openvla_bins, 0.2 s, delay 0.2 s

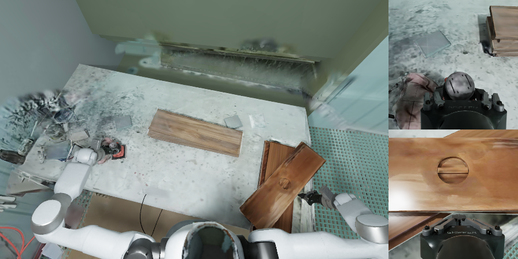R 637 401 1216, -28 16 94, 74 -59 32, 0. L -513 116 1298, 13 -10 99, 97 22 -10, 63. Camera 1355, 1 -47 -88

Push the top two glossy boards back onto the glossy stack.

118 118 133 128 128 128 0 128 128 128 128 128 128 55
